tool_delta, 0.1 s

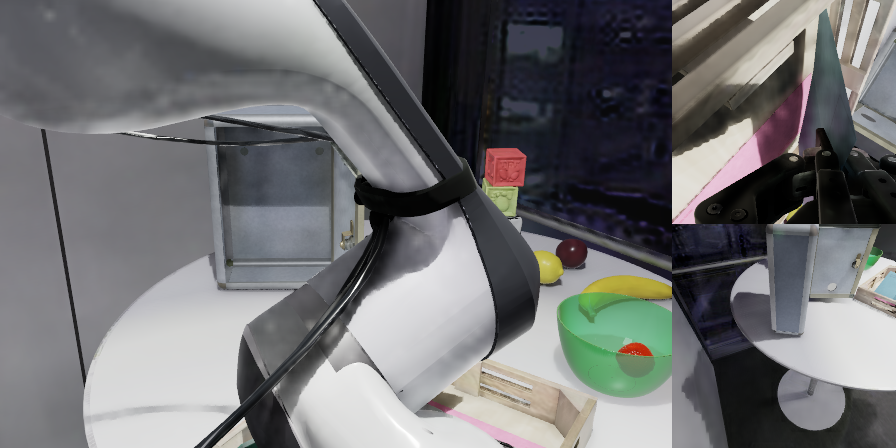R 28 404 503, -8 50 86, -45 -79 42, 2. Camera 473, 0 37 93, 100 0 0

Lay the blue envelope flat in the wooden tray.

R496491507499500500498
